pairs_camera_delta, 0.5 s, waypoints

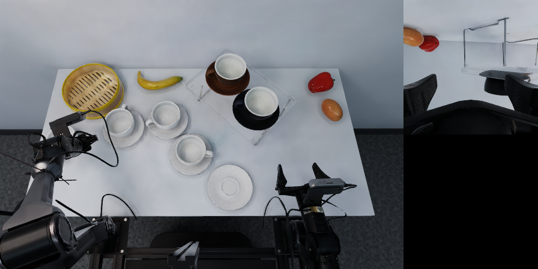R 291 103 753, -2 -76 64, -100 5 2, 99. L -402 37 822, -18 1 98, -90 39 -17, 34. Camera 881, 0 -37 -93

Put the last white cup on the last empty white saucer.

R: position x=+0 y=+0 z=+0 rotation rx=+0.0 ry=+0.1 rz=-0.1 grip=+1 | L: position x=-120 y=+7 z=+13 rotation rx=-1.0 ry=-6.8 rz=-19.8 grip=+1
